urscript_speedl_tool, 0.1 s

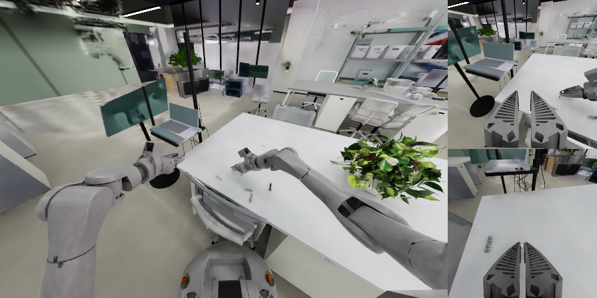R 64 620 581, -47 72 52, 74 0 67, 10. L -220 420 472, 21 47 86, 97 0 -23, 34. Base. Camera 666, 0 62 78, 100 0 0

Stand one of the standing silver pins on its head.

speedl(in_tool([0.001, -0.003, 0.002, -0.03, 0.00, 0.02]), a=5) # right
rq_move(250) # right
speedl(in_tool([0.000, 0.000, 0.000, 0.00, 0.00, 0.00]), a=5) # left
rq_move(184) # left
set_base([0.000, 0.000, 0.00])
